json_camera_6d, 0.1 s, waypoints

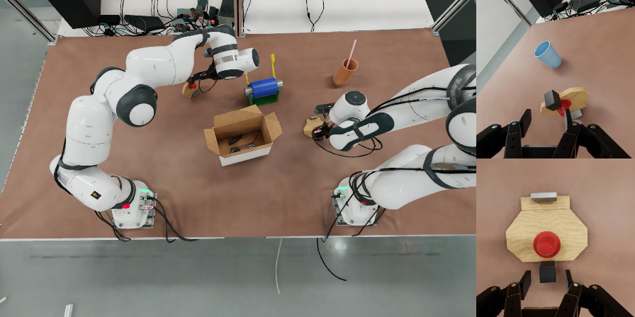R 422 -107 1095, 2 29 96, 99 -16 3, 56. L -199 -398 1066, -77 -2 64, 60 -38 70, 56. Camera 1051, -1 -30 -95
{"right": {"position": [0.422, -0.107, 1.095], "rotation": [-0.162, -0.943, 0.291, 0.987, -0.160, 0.029], "gripper": 0.056}, "left": {"position": [-0.199, -0.398, 1.066], "rotation": [-0.232, -0.924, -0.304, 0.600, -0.382, 0.703], "gripper": 0.056}}

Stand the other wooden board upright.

{"right": {"position": [0.420, -0.107, 1.104], "rotation": [-0.173, -0.939, 0.297, 0.985, -0.169, 0.041], "gripper": 0.056}, "left": {"position": [-0.198, -0.398, 1.066], "rotation": [-0.231, -0.924, -0.303, 0.598, -0.381, 0.705], "gripper": 0.056}}
